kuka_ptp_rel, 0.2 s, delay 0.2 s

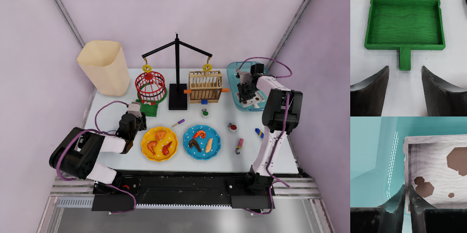R joints -7 126 96 -37 -9 -23, 477 -347 31, 40 13 -91, 29 -96 -1, 4. L joints -19 88 17 45 -11 -6, 339 224 54, 91 -10 -41, -11 -99 1, 44. Camera -123 9 849, 51 3 -86, 1 -100 -3

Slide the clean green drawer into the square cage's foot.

R: PTP_REL {A1 -0.20, A2 0.07, A3 0.10, A4 0.18, A5 -0.53, A6 -0.06}
R: GRIP(19.2)
L: PTP_REL {A1 0.52, A2 6.68, A3 1.53, A4 4.45, A5 0.22, A6 0.42}
L: GRIP(44.9)
